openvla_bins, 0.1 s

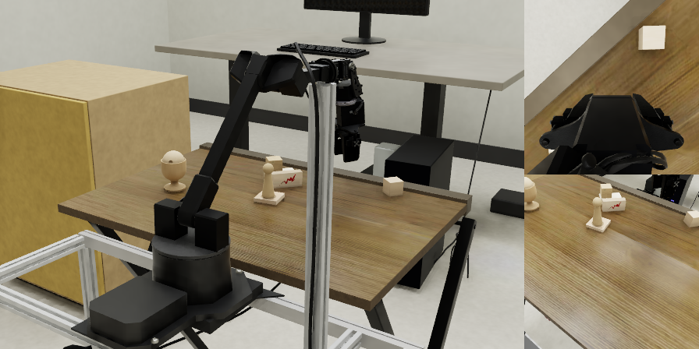R 158 -44 1241, 9 93 35, 27 32 -91, 41. Camera 449, 0 -94 -33

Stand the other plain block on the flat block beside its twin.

139 129 124 128 128 126 203
